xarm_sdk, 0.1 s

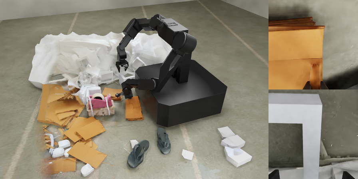R 265 -404 174, 1 0 -100, 99 11 1, 60. L 286 -113 67, -32 -27 -91, -12 -94 32, 8. Camera 810 1493 1309, -27 -78 -56, -94 33 0
right.set_servo_cartesian([264.9, -403.8, 173.8, 179.5, 0.1, 96.2])
right.set_gripper_position(506)
left.set_servo_cartesian([285.5, -113.0, 67.1, 160.5, 15.8, -12.7])
left.set_gripper_position(69)

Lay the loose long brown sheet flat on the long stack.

right.set_servo_cartesian([265.4, -404.0, 174.1, 179.5, 0.1, 96.2])
right.set_gripper_position(509)
left.set_servo_cartesian([282.1, -117.2, 69.1, 159.8, 16.1, -12.8])
left.set_gripper_position(0)
